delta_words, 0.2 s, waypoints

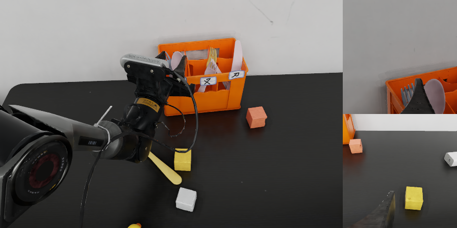R 353 432 157, 10 38 92, 100 -5 -9, 100. L -14 398 502, 36 -9 93, 93 1 -36, 43. Camera 558, -3 75 66, 100 4 0

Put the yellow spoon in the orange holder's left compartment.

R right 0 L right 0 tipaway 0
